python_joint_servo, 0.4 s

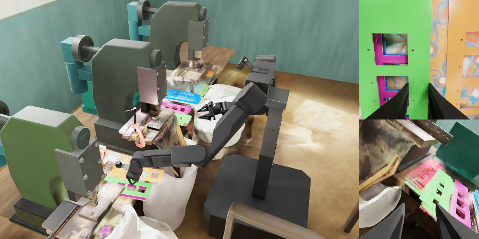R joints 9 21 34 -118 15 -5 31, 345 -75 139, 89 35 -29, 45 -78 44, 45. L joints 38 -43 -29 46 51 -3 -64, 504 521 36, 24 4 -97, 18 -98 1, 27. Camera -181 1524 1246, 32 -76 -56, -92 -38 0
right.servo_j([0.157, 0.369, 0.588, -2.054, 0.266, -0.090, 0.533])
right.gripper.move(0.045)
left.servo_j([0.664, -0.746, -0.512, 0.803, 0.898, -0.051, -1.120])
left.gripper.move(0.027)

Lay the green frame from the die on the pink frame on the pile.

right.servo_j([0.162, 0.374, 0.577, -2.066, 0.256, -0.094, 0.520])
right.gripper.move(0.046)
left.servo_j([0.673, -0.736, -0.521, 0.784, 0.891, -0.053, -1.117])
left.gripper.move(0.000)
